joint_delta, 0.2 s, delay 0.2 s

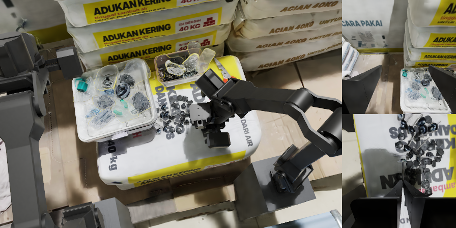R joints 31 91 38 -24 -7 -50, 223 -113 67, 12 22 -97, 98 -15 9, 0. L joints 0 70 75 -43 -1 0, 357 267 376, 79 0 -62, 0 -100 0, 86. Camera -86 79 1025, 35 -9 -93, -25 -97 0

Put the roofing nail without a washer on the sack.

R491453379585492339499
